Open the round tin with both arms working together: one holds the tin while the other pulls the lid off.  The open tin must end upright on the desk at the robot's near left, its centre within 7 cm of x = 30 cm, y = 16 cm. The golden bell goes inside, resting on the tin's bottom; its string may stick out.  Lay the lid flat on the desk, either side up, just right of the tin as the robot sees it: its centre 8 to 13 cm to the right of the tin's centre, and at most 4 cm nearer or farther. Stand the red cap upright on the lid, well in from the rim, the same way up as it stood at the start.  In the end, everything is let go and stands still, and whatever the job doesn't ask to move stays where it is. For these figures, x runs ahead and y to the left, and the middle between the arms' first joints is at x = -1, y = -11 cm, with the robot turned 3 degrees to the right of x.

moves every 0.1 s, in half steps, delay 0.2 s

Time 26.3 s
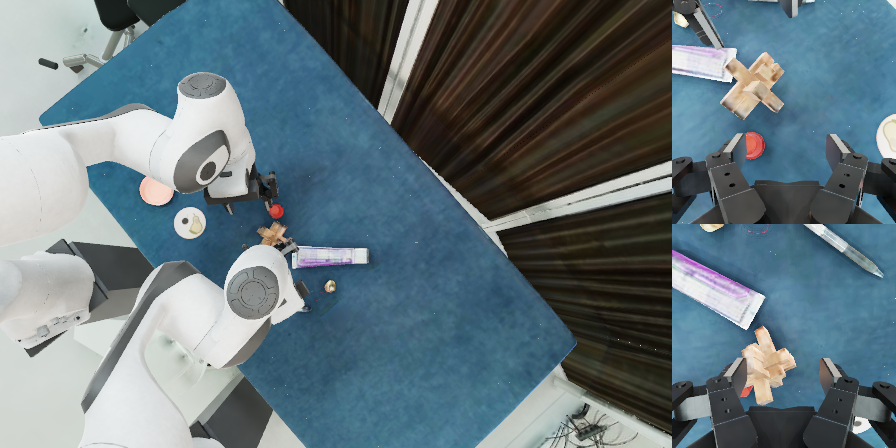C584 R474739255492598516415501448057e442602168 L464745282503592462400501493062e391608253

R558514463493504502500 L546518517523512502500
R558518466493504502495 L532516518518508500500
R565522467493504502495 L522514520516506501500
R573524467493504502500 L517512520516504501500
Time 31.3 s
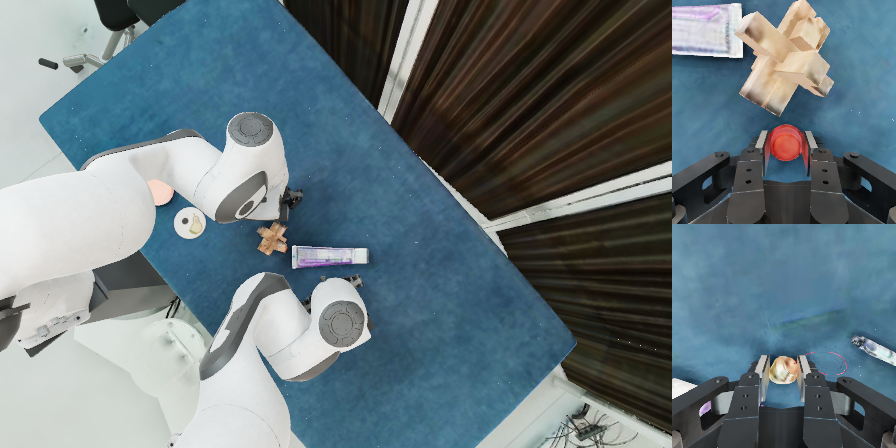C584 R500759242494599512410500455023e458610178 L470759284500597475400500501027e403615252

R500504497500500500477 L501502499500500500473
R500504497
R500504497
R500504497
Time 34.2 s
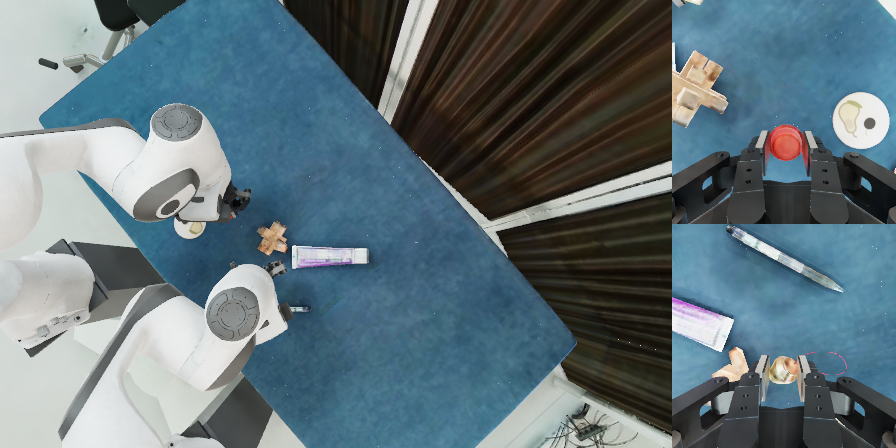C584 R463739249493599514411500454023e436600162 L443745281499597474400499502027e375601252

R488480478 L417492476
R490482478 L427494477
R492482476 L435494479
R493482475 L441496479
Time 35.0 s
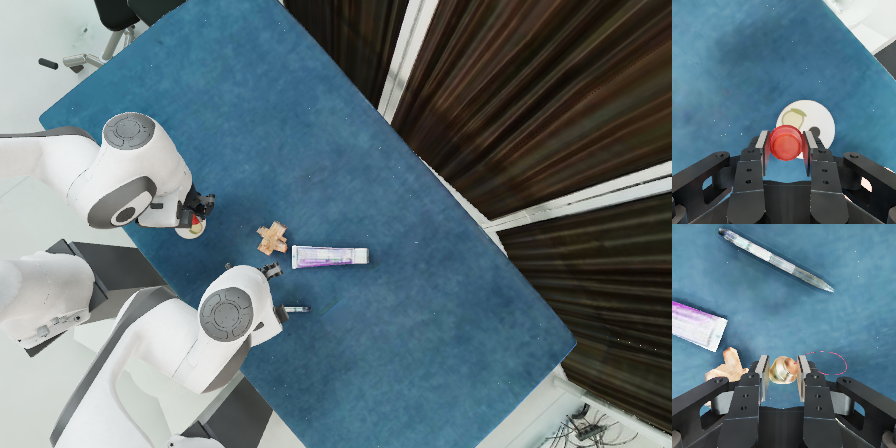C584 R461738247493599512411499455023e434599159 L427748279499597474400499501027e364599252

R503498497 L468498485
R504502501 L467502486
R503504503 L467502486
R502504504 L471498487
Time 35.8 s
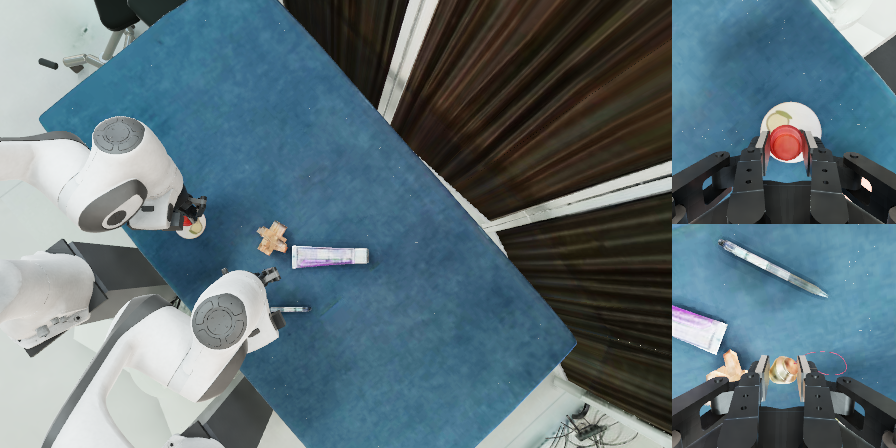C584 R461736245494599512410500456023e433599157 L424749278499597475400499500027e362599252

R500504506 L482492487
R502502504 L484492488
R502502507 L490492491
R502500507 L495494493
R502500504
hold
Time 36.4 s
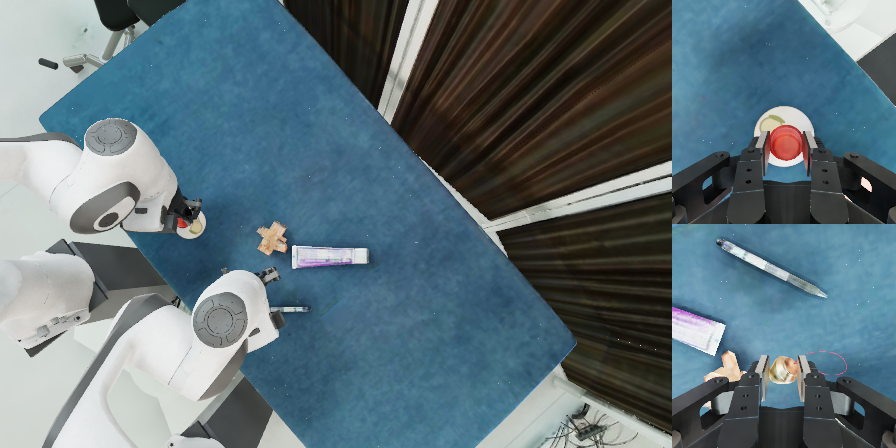C584 R461737246494599512410499455023e433599158 L421748276500597474400500502027e359598252

L501502501
L502504504
L502504504
L502504504
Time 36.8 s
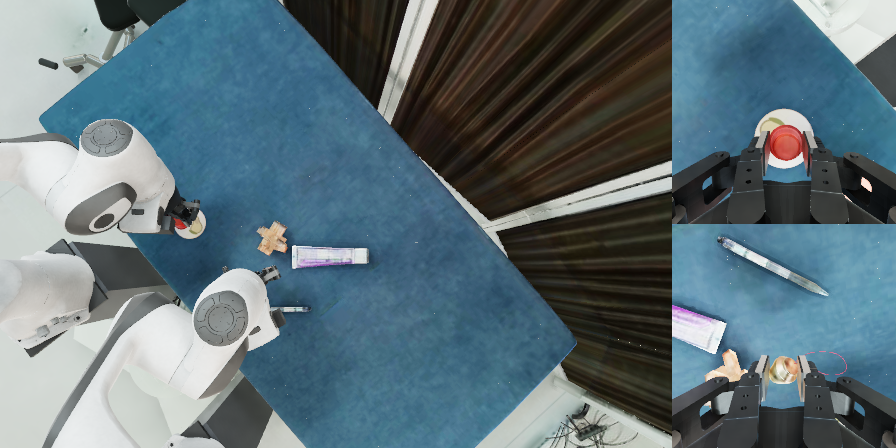C584 R461737246494599512410499456023e433599158 L421748276500597474400501502027e357598252

L501504501
L501504501
L501504501
L501504501
L503504503
L503502503
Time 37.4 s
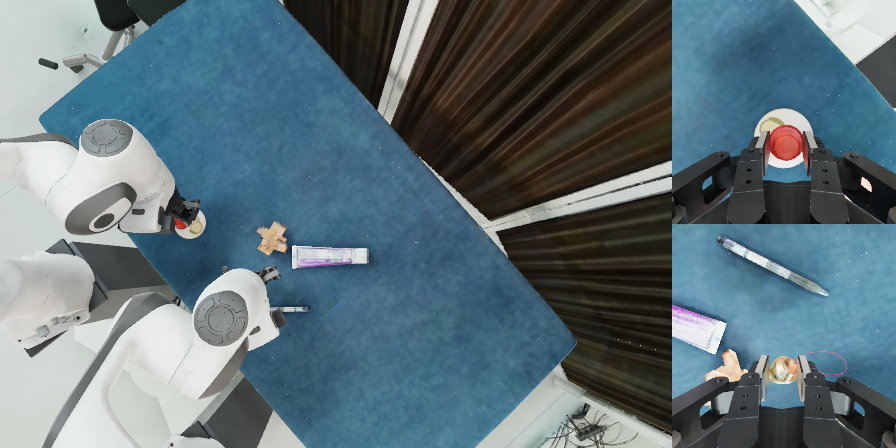C584 R461737246494599512410499456023e433599158 L421748276500597474400500501027e358598252

L504502501
L504500501
L504500501
hold
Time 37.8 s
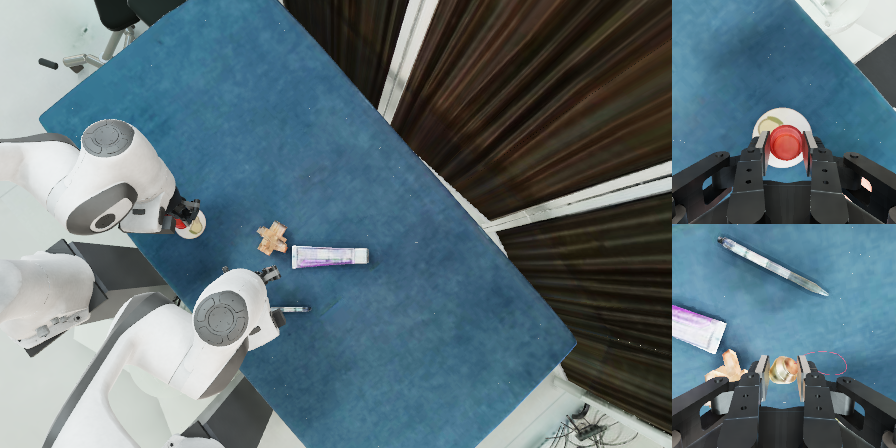C584 R461737246494599512411499455023e433599158 L421748277500597475400500501027e358598252

hold
hold
hold
hold
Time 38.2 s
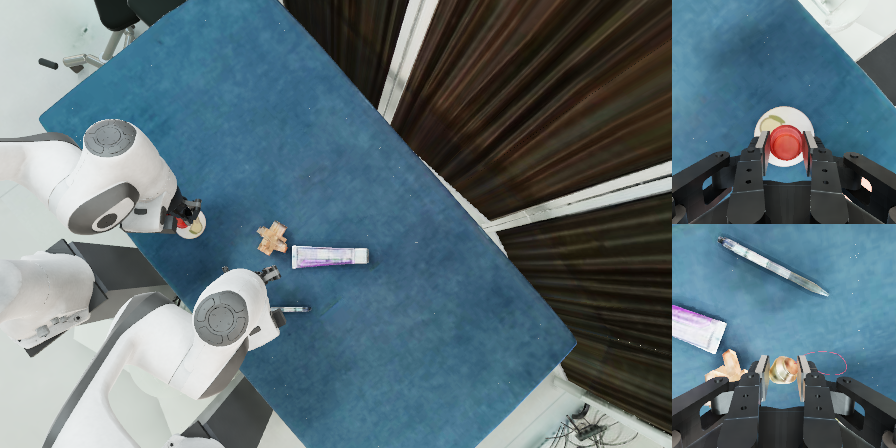C584 R461737246494599512411500455023e433599158 L422748277499597475400500501027e360598252

L500506497
L501514499
L501530499
L503546500
L501552501
L500552506
L500542508
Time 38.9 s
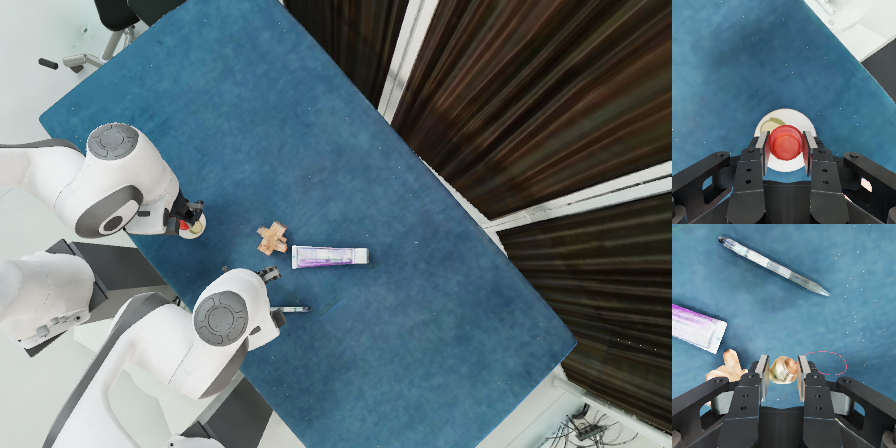C584 R461737246494599512411500455023e433599158 L422752276500597474400500500027e365599253

L503530508
L503518506
L504508504
L504504501
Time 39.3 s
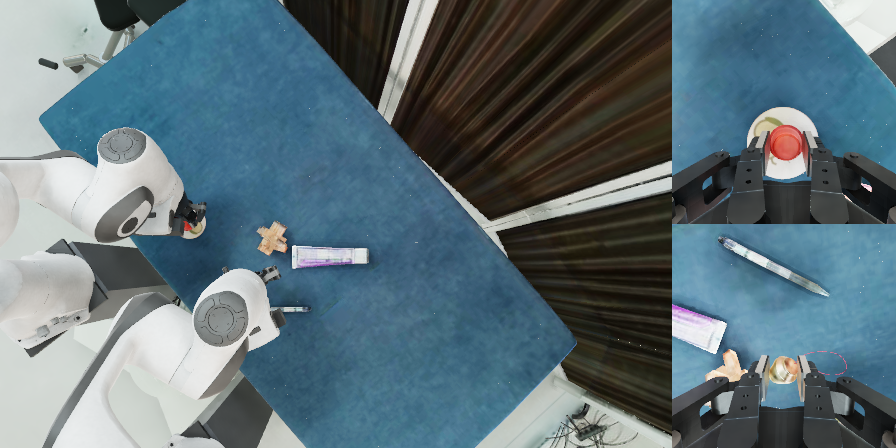C584 R461737246494599512411500455023e433599158 L421758277498597475400498500027e373601253

L504502501500504494490
L503500500500504494521
L501502499500504497521
L499502499499502499521
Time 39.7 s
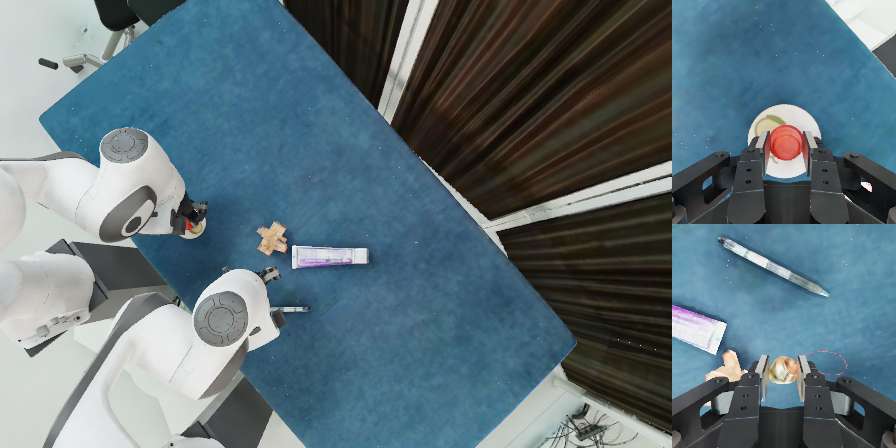C584 R461737246494599512411500455023e433599158 L422758277499597475400500501031e374601252

L499502499500500500513
hold
hold
hold
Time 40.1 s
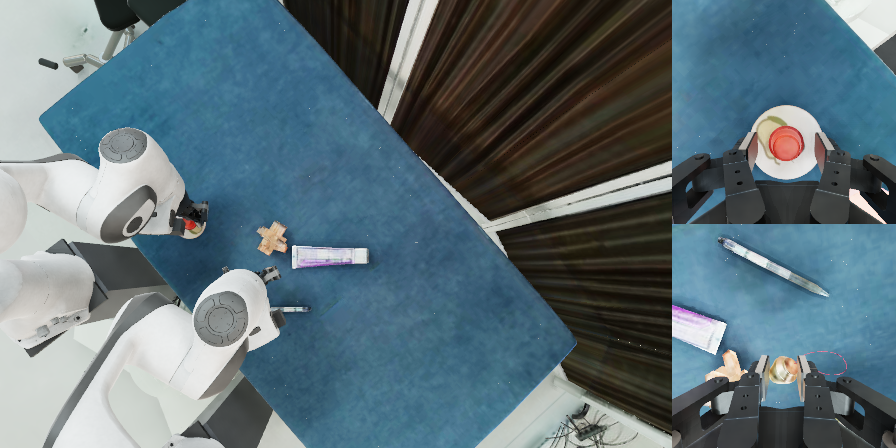C584 R461737246494599512411500455023e433599158 L422758277499597475400500502048e374601252

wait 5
L499488501
L499476501
R492500509 L499446501
R482500516 L499416501
R481502518 L498414496
R459504536 L486412504494494495500
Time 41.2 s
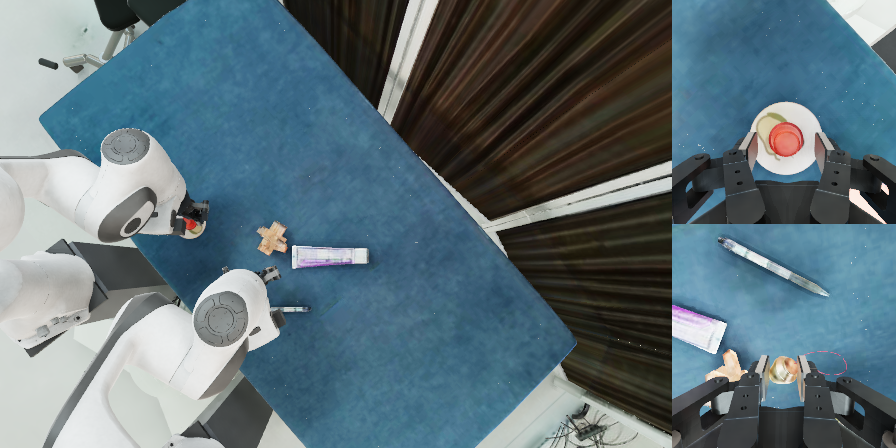C584 R461737246494599512411500455023e433599158 L423756278497597477400498503048e370600252

R440508554 L472416510494494495500
R432510563 L463428515494494497500
R425514575 L450442528496492499500
R425518577 L443456540494492500500
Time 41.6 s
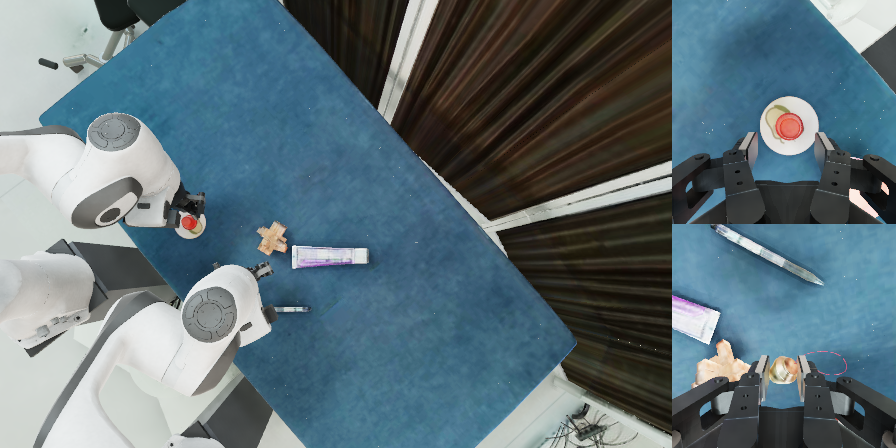C584 R454736251494599513411501454023e433599160 L422744282500597475400500501048e356598252

R423520582 L435468549494492500500
R441520568 L445476537496494502500
R440522570 L446478542494496500500
R438522571 L446478548494496500500
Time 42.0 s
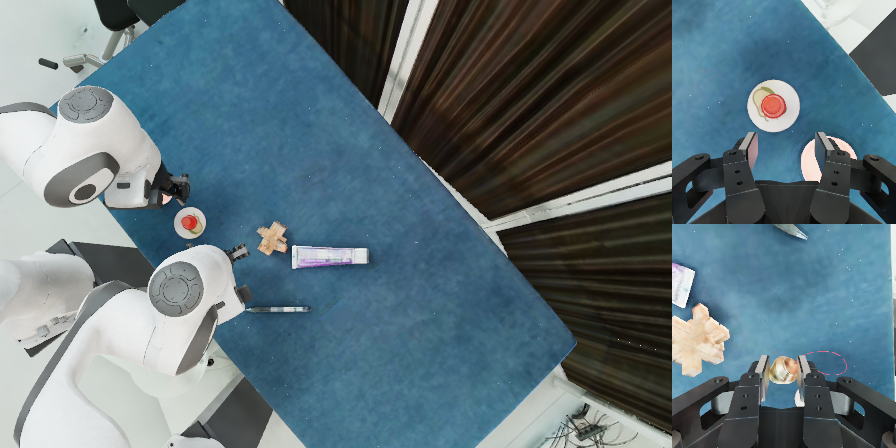C584 R444737259494599513411501454023e433600165 L415740289502597474400501495048e348598252

R429522579 L439478561494496500500
R440520567 L450478552
R436522568 L448478555496498502500
R433522571 L445478558496498502500
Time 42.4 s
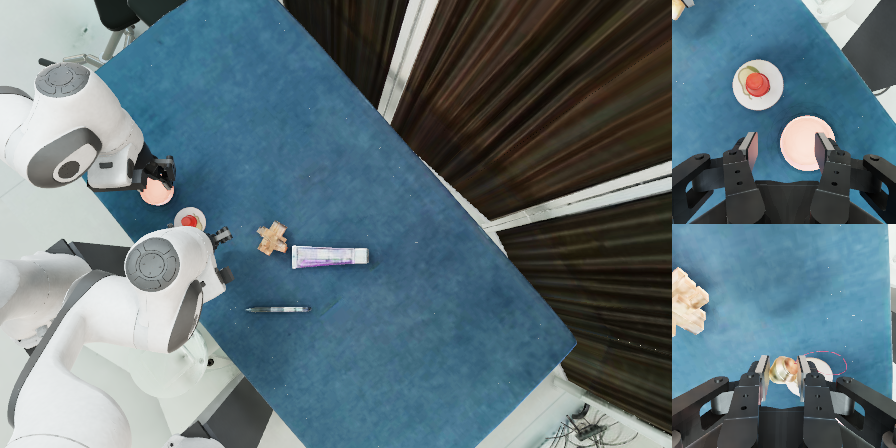C584 R436738266494599513411501454023e434602170 L409739296503596473400501491048e346598252

R427524577 L438478565494498503500
R438522565 L446482554
R437524567 L442484558494498503500
R437524570 L439486561494498503500
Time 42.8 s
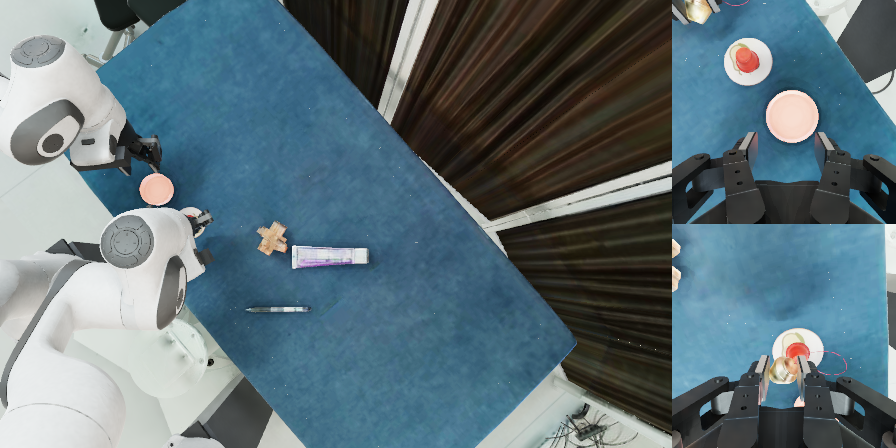C584 R427739274494599514411501454023e435604176 L403737304506596472401502488048e345599252

R432524576 L433488571495498506500
R448524561494502500490 L443490557495500506500
R449524559493502499490 L441490560495498506500
R449526559494502497490 L438488563495498506500
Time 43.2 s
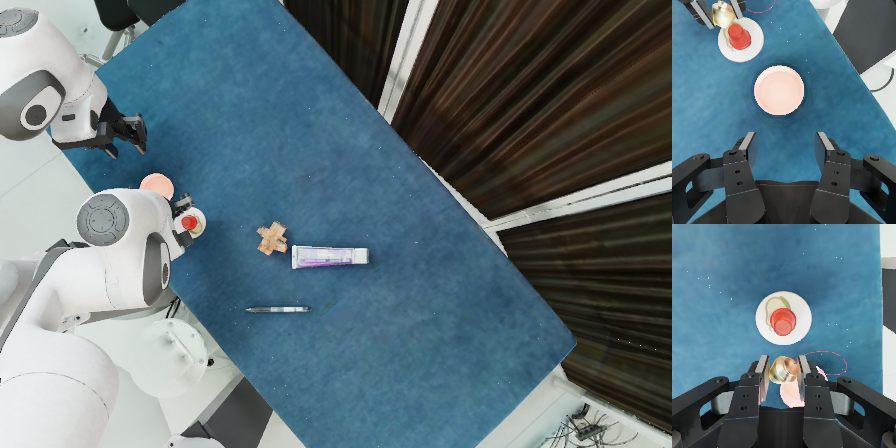C584 R417740283492599515411500454023e434607183 L397735313508595471401503484048e345599253

R445526564494504497490 L433488571493496505500
R441540565494504497490 L427486577492496503500
R441556565493504496490 L428486580492494503500
R459576552493504496490 L441488565492496503500
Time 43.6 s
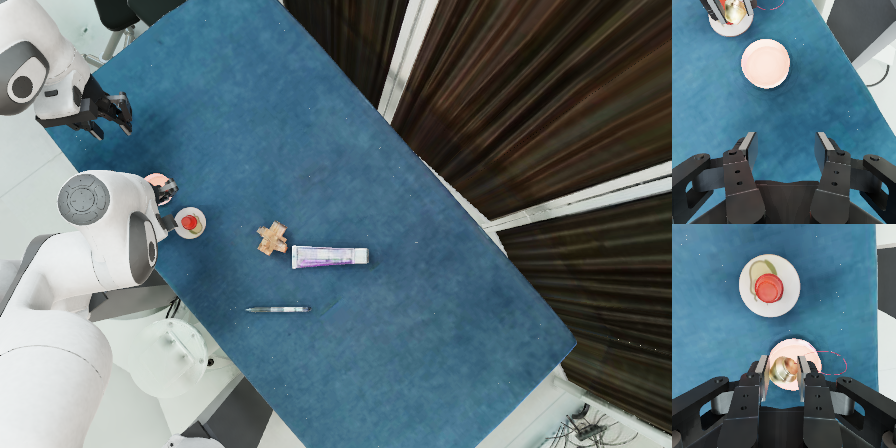C584 R408741290492599515411499454023e433612190 L388733324508595471402502481048e349599256

R476592538493504496490 L454492548492498503500
R491592527494502497490 L472496526492500503500
R501584523 L482498511492500503500
R501564523 L487498502493502502500
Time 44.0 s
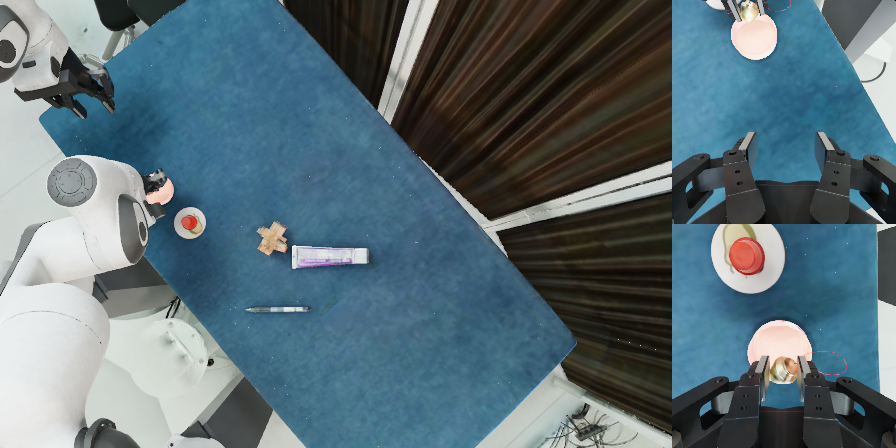C584 R404751293492599512411498454023e432617197 L383732332508595470402502478048e353599259

R498548520 L489496498493502502500
R495532520 L489494498494502500500
R494522519 L491494498
R495518517 L492494500
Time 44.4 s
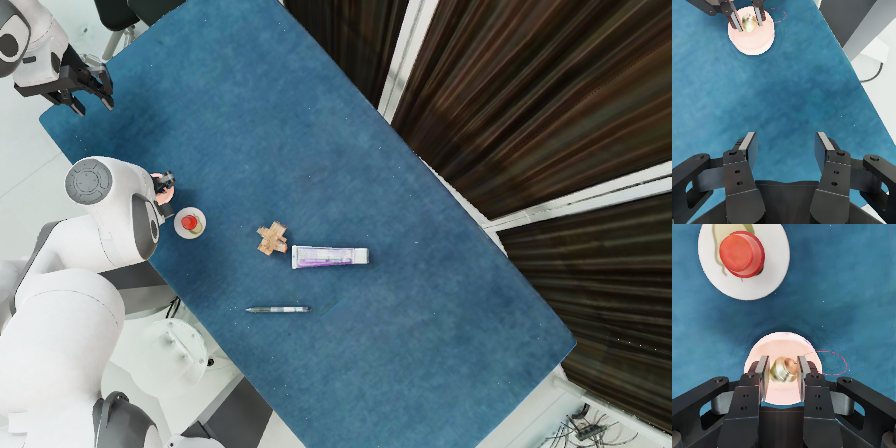C584 R404756294491599511411498454023e432620201 L382732332507595468402500479048e354600260

R497516516 L492496500
R498518514 L494498500
R498518511
R496514507500502497514
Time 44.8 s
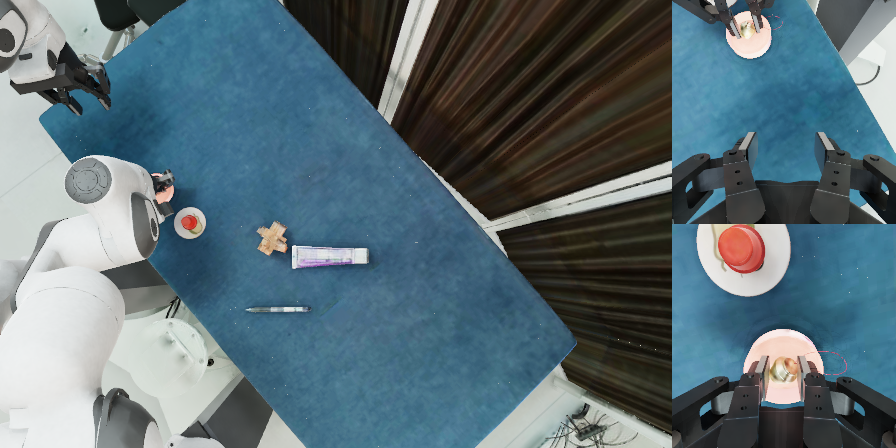C584 R404757295492599512411499454023e432621202 L381732332507594467402500479048e354600261

R499508504500502497507
R500502503500502500507
hold
hold
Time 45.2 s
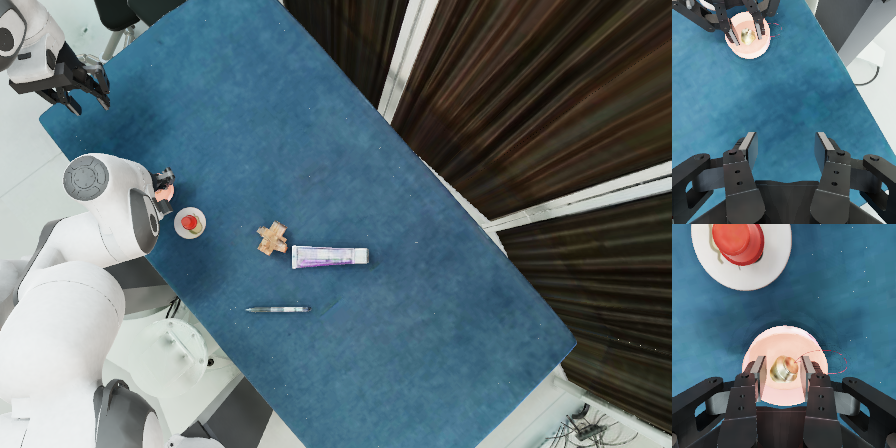C584 R404759296494599512411500455030e431623203 L381732332507594467402500479048e354600261

R501496499
R500496497
R500496497
R500496497
R500496497
R500496497
R500486497
R500478497
R498450496
R498424493
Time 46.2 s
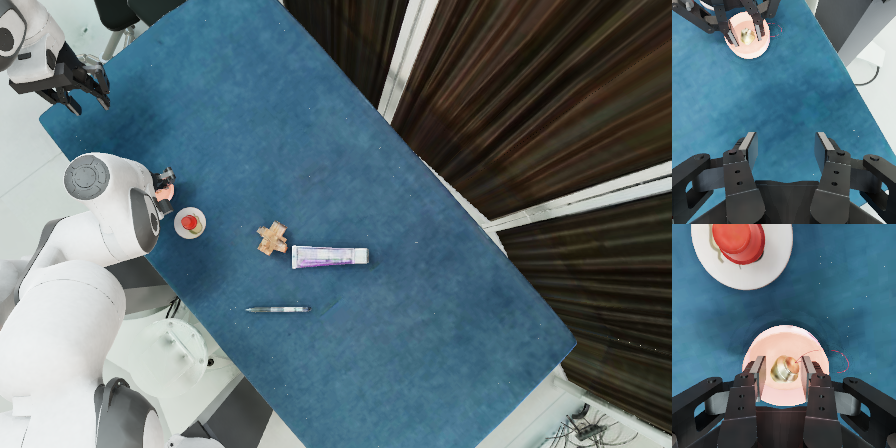C584 R404758297493599512411500455030e431622202 L381732332507594467402500479048e354600261

R505406483
R510402474
R514412467
R512436463496496499500
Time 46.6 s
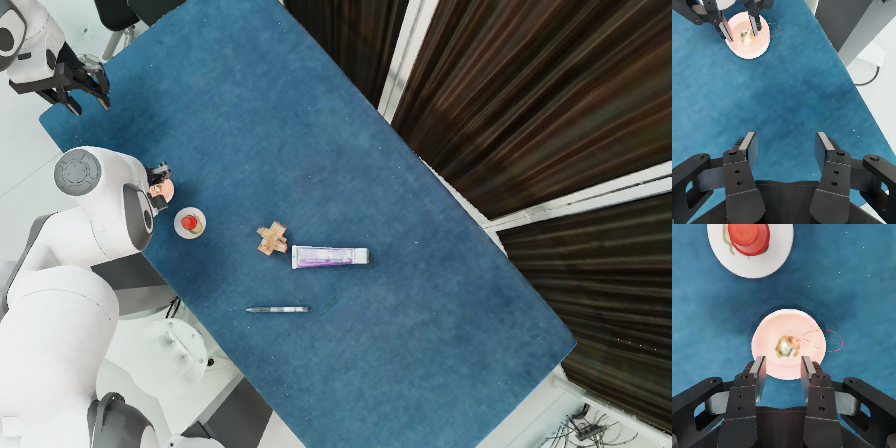C584 R404746299493599514410500457030e432618198 L381732332507594467402500479048e354600261

R512452460496496499500
R509464460496494499500
R509470460494494500500
R508472464494496500500
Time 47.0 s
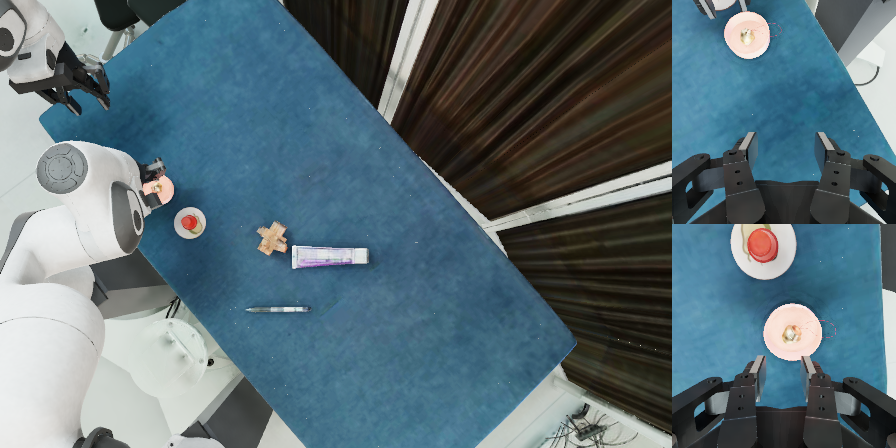C584 R406738297494599514410500457030e432613192 L381732332507594467402500479048e354600261

R508474467494496500500
R507476468
R506478470
R506478470
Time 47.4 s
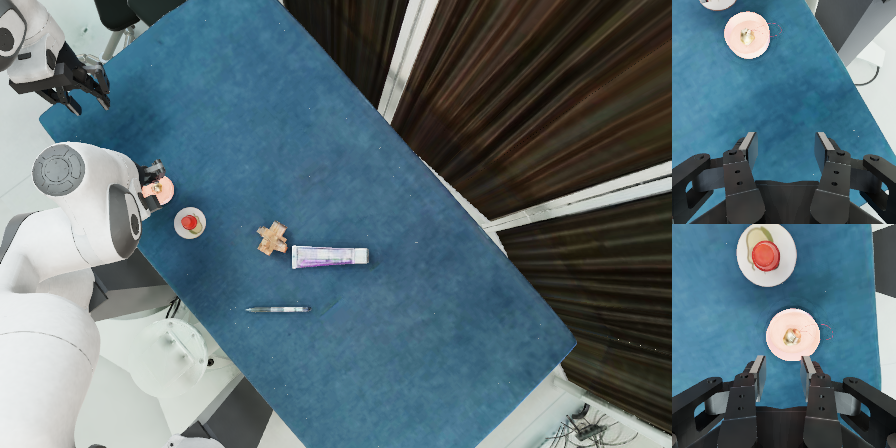C584 R407735295494599513410500457030e432611190 L381732332507594467402500479048e354600261

R504480471
R503484473
R502490474
R500494476
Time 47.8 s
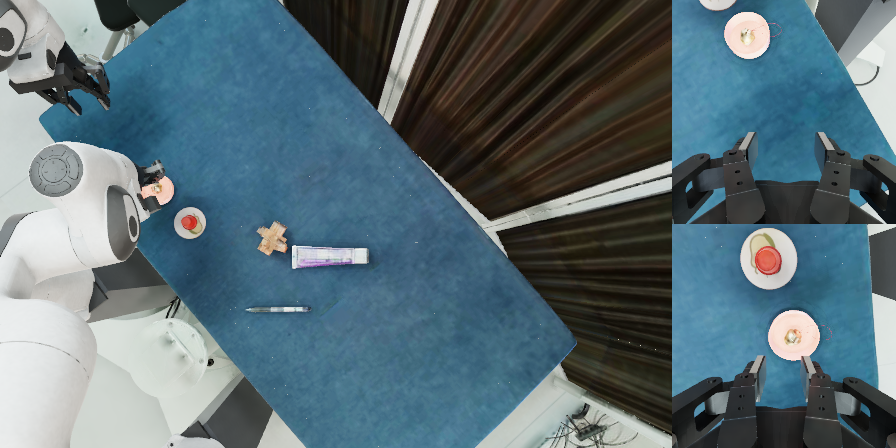C584 R408733295494599513410500457030e432610188 L381732332507594467402500479048e354600261

R500496476
R500496479
R501496487
R501496493
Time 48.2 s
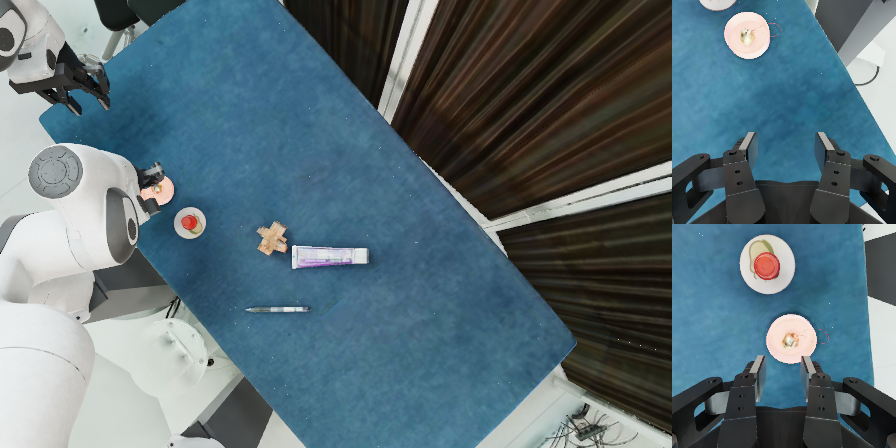C584 R408732292493599511410499455030e432609187 L381732332507594467402500479048e354600261

hold
hold
hold
hold
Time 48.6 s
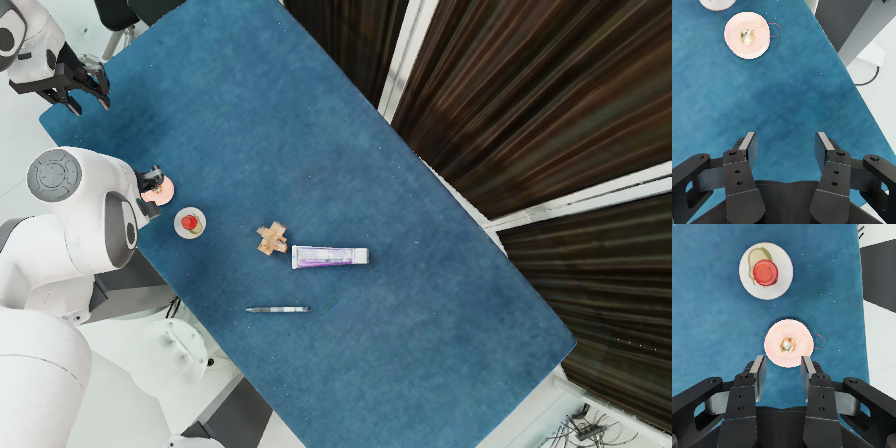C584 R408732291494599511411499455030e432609185 L381732332507594467402500479048e354600261

hold
hold
hold
hold
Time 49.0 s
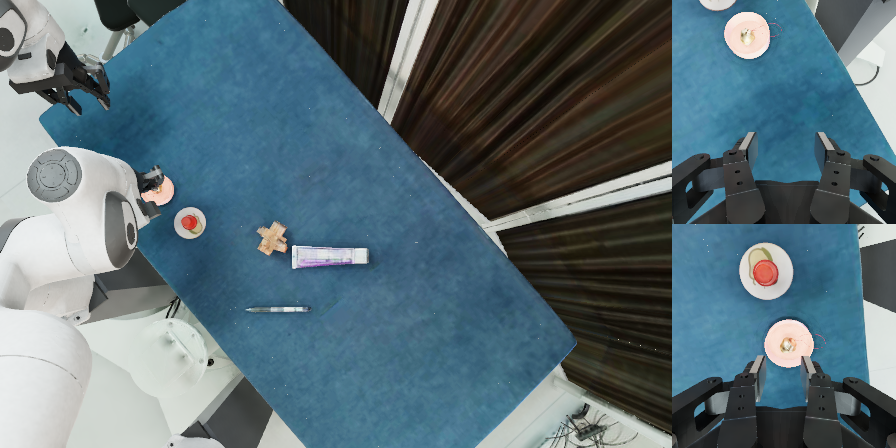C584 R408732291494599511411499455030e432609185 L381732332507594467402500479048e354600261

hold
hold
hold
hold
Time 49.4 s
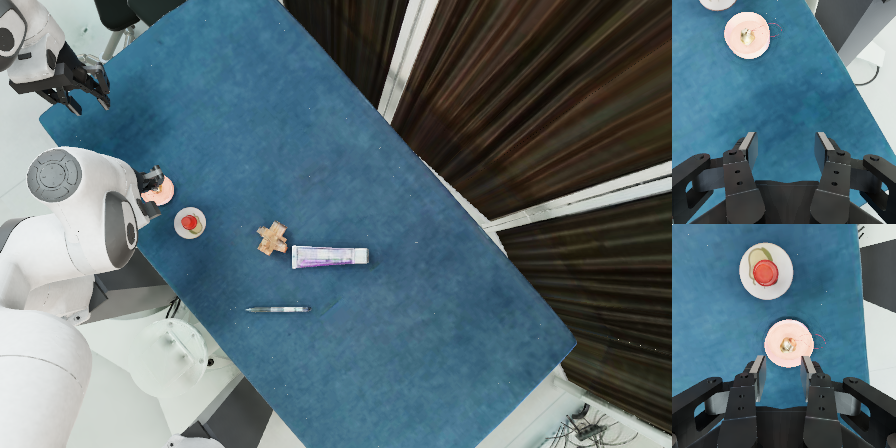C584 R408732291494599511411499455030e432609185 L381732332507594467402500479048e354600261

hold
hold
hold
hold
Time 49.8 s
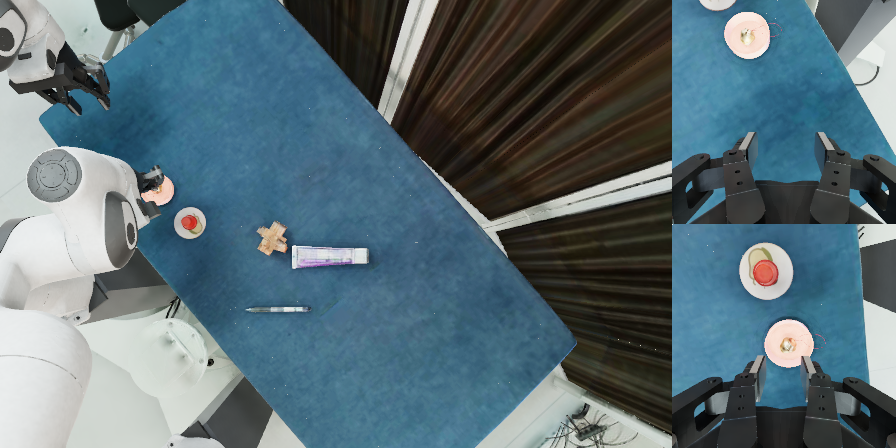C584 R408732291494599511411499455030e432609185 L381732332507594467402500479048e354600261

hold
hold
hold
hold
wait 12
done
